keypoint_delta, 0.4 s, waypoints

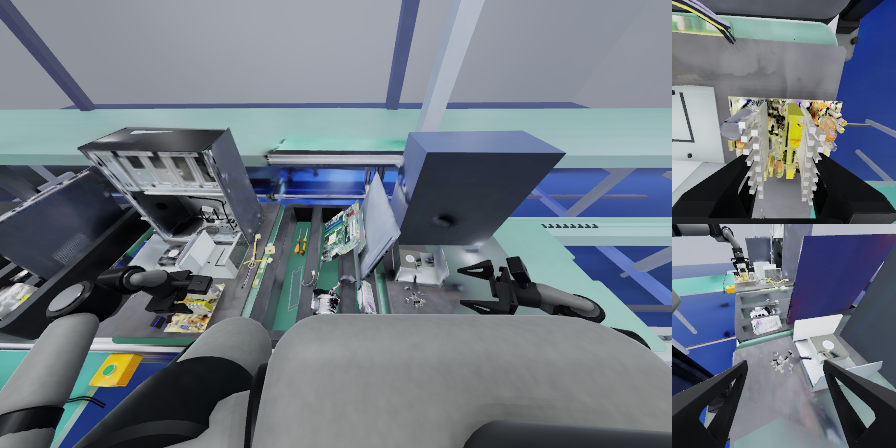R 330 466 225, -88 34 33, 35 0 94, 90. L -415 544 215, 15 99 0, 4 -1 -100, 48. Base. Camera 603, 0 72 70, 100 1 0

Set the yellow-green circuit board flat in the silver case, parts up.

R500500500501500504498500496 L502507625494501514502501478 B500500500
